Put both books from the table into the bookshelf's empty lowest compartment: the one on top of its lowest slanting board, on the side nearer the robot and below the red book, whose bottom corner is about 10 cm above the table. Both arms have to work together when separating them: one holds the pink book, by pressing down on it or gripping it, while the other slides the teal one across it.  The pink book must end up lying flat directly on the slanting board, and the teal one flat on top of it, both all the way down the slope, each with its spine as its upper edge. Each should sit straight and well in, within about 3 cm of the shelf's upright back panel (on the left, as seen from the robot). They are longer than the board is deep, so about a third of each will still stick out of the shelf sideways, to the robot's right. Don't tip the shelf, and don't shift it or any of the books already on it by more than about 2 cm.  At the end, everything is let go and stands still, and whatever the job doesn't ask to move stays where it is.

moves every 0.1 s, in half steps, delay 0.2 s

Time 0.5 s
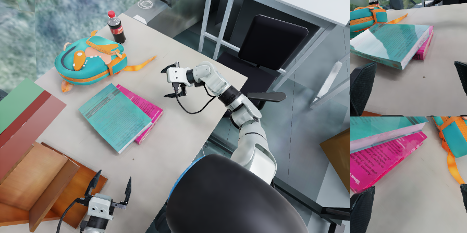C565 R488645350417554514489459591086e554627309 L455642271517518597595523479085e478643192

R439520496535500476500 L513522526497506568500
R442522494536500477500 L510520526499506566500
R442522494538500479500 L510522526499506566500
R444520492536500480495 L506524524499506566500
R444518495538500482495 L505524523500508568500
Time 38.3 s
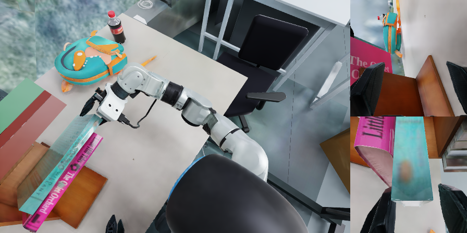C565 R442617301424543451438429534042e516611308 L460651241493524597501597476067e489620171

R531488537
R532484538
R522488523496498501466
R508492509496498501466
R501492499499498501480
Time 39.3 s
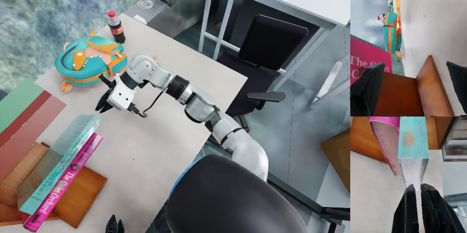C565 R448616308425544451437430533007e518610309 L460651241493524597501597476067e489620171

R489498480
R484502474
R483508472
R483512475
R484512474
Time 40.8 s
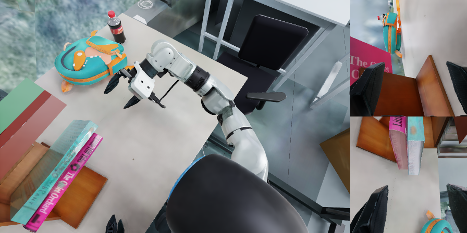C565 R461609311424544452438429532058e531609314 L460651241493524597501597476067e489620171

R500506503
R500506503
R500504503
R500504503
hold
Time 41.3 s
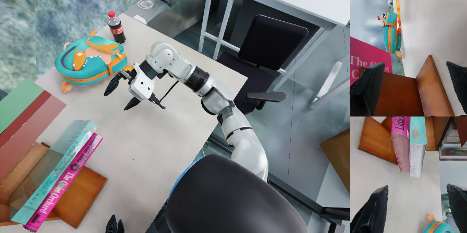C565 R461609310425544450437429532058e530609314 L460651241493524597501597476067e489620171

hold
hold
hold
hold
hold
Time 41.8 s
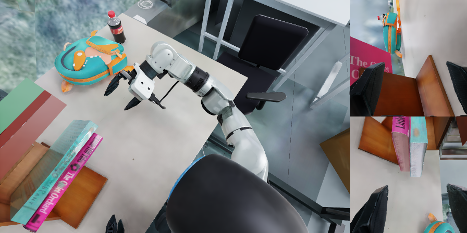C565 R461610311425544450437429533058e530609314 L460651241493524597501597476067e489620171

hold
hold
hold
hold
hold
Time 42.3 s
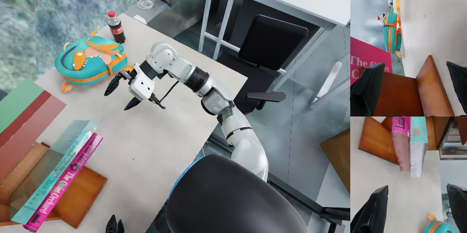C565 R461610311425544450437429533058e530609314 L460651241493524597501597476067e489620171

hold
hold
hold
hold
hold
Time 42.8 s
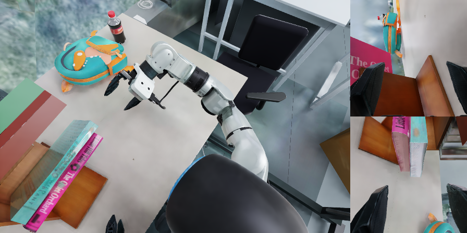C565 R461610311425544450437429533058e530609314 L460651241493524597501597476067e489620171

done
